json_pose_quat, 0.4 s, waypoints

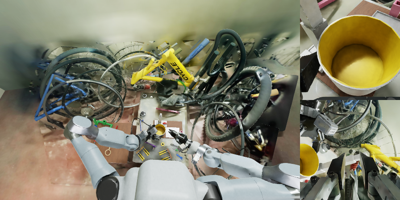R 326 -81 245, 57 80 -17, 37 -7 93, 22. L 379 -22 69, 47 -67 -57, -81 -58 0, 94. Camera 79 34 1187, 46 3 -89, 5 -100 -1
{"right": {"position": [0.326, -0.081, 0.245], "rotation": [0.087, 0.353, 0.678, 0.639], "gripper": 0.022}, "left": {"position": [0.379, -0.022, 0.069], "rotation": [0.213, 0.789, -0.405, 0.409], "gripper": 0.094}}

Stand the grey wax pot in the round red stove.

{"right": {"position": [0.326, -0.081, 0.244], "gripper": 0.024}, "left": {"position": [0.380, -0.023, 0.070], "rotation": [0.214, 0.788, -0.404, 0.412], "gripper": 0.052}}
